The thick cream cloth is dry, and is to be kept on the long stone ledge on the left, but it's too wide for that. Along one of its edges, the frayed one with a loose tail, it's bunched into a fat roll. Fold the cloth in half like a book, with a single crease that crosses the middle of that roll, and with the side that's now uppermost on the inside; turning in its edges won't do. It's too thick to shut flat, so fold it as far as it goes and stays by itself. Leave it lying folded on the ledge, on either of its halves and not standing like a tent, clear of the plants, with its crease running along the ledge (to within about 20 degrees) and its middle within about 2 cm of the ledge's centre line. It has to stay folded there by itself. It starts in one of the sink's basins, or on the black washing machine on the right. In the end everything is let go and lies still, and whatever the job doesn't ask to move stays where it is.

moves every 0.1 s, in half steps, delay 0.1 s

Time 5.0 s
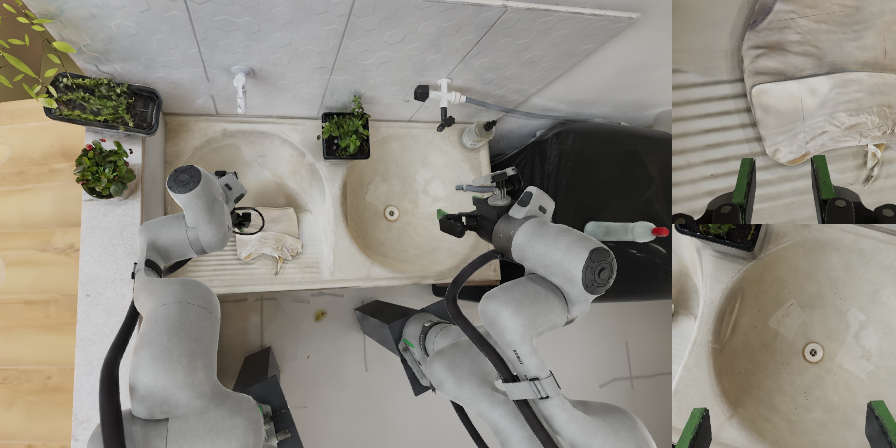C578 R598695290482588544593501536090e638652145 L470771283517597484599483503038e468641194

hold
hold
hold
L498514502497498495500e500510514
L491550509488494488500e503540551
L481594518477490480500e515584595
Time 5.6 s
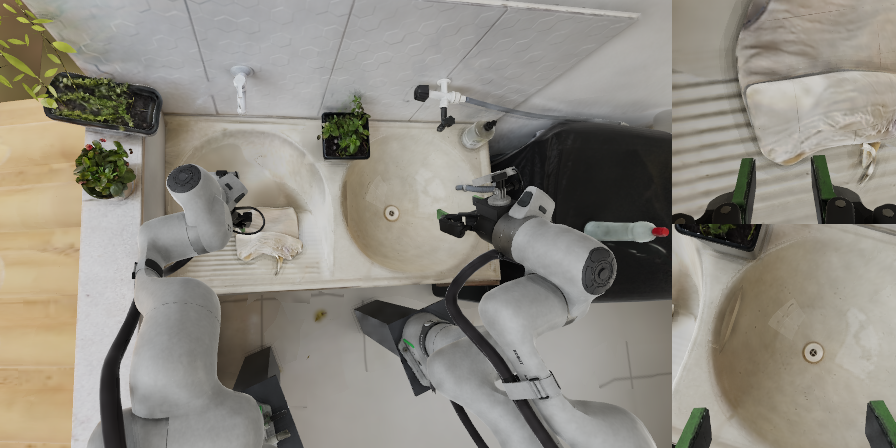C578 R598695290482588544593501536090e638652145 L471771283519597483598481504038e468643196

L469634530469490477500e534632632
L469654544471494480500e552666645
L474646555478502487500e564674632
L482614552485508494500e561648600
L488568541492510501500e542600561
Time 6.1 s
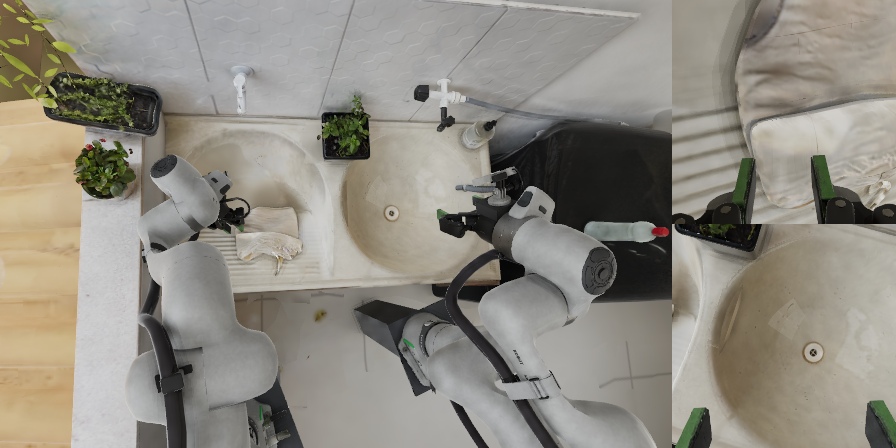C578 R598695290482588544593501536090e638652145 L468792285536588470593467514038e473660212

L488530529497508504500
L483504518
L481492507
L480490501
L482494497
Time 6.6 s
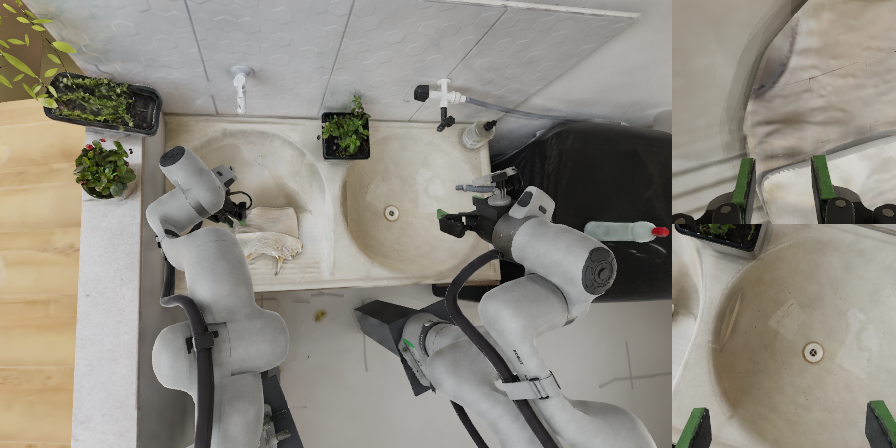C578 R598695290482588544593501536090e638652145 L468798290535588467594467510038e478671219

L488498496
L495500495
hold
L503502496
L503502496
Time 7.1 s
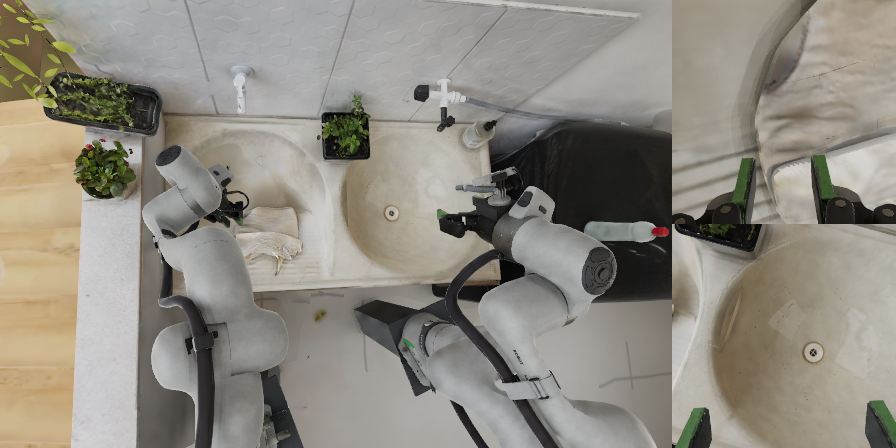C578 R598695290482588544593501536090e638652145 L467798290534588467594468510038e478671219

hold
L499502496
hold
hold
hold
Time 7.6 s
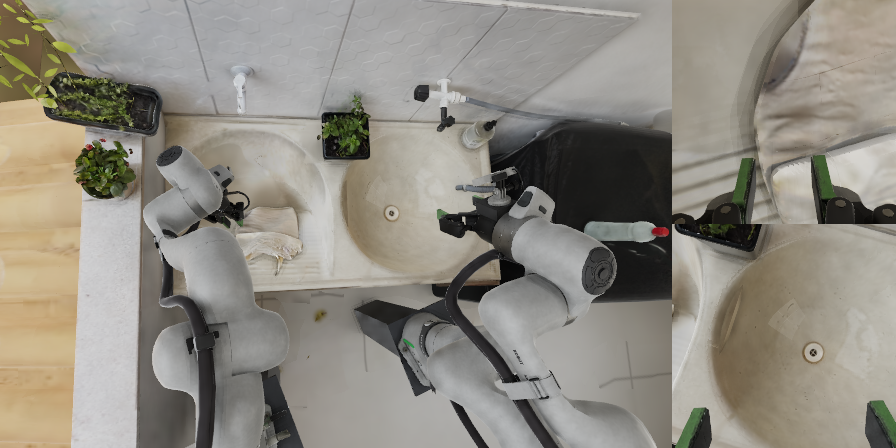C578 R598695290482588544593501536090e638652145 L467798290534588467594468510038e478671219

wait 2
L500524502
L498544502
L498560502
L497564506
L501558504
L505546505
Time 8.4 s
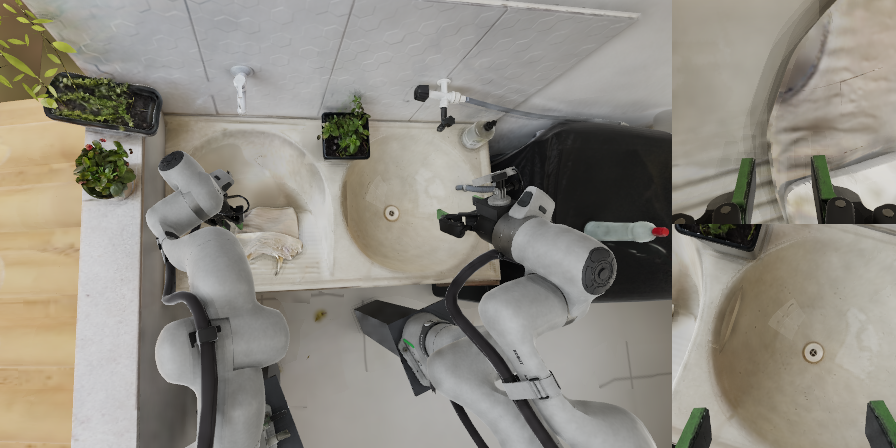C578 R598695290482588544593501536090e638652145 L466804287534588466594468511038e478674220

L509536507
L509524509
L509520507
L508520503
L510522501
